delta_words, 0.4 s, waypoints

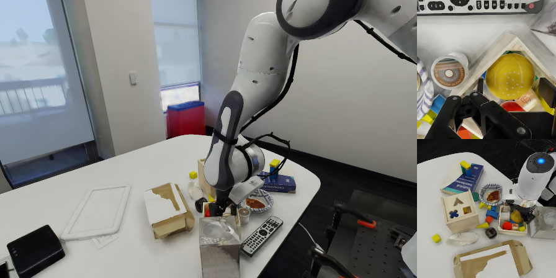R 45 561 633, 1 100 -1, -72 0 -69, 75. Camera 612, -1 37 93, 100 4 0

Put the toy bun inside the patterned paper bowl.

R left 5 down 11 away 5 tipaway 1 cw 1 tipleft 1
